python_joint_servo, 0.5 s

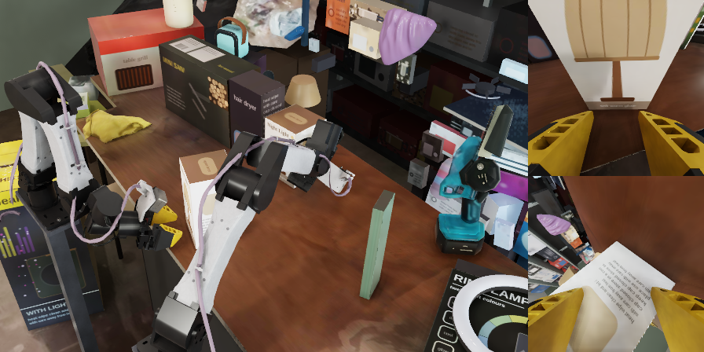R joints 19 142 109 -6 -25 102, 584 -34 71, 53 64 -56, -71 -3 -71, 85. L joints -79 110 23 53 -53 -28, 195 15 39, 88 -33 -33, -36 -93 -1, 57. Camera -256 -856 884, 52 62 -59, 77 -64 0
right.servo_j([0.323, 2.478, 1.901, -0.097, -0.443, 1.789])
right.gripper.move(0.085)
left.servo_j([-1.377, 1.917, 0.401, 0.919, -0.926, -0.492])
left.gripper.move(0.057)

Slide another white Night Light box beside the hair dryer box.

right.servo_j([0.331, 2.485, 1.907, -0.092, -0.438, 1.802])
right.gripper.move(0.086)
left.servo_j([-1.377, 1.917, 0.401, 0.919, -0.924, -0.492])
left.gripper.move(0.056)
